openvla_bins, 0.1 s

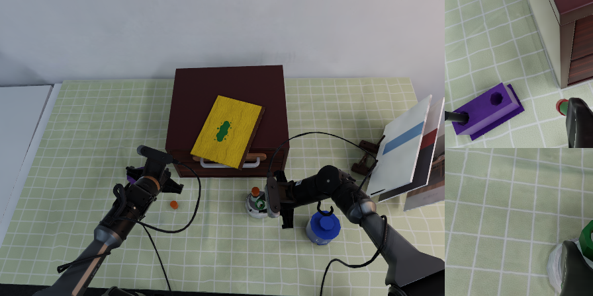R 108 150 800, -57 36 74, -7 -92 39, 24. L -163 64 842, 9 -22 97, 94 34 -1, 11. Camera 945, -8 -48 -88

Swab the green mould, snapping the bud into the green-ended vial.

128 128 128 128 128 128 0 121 124 133 127 129 120 0
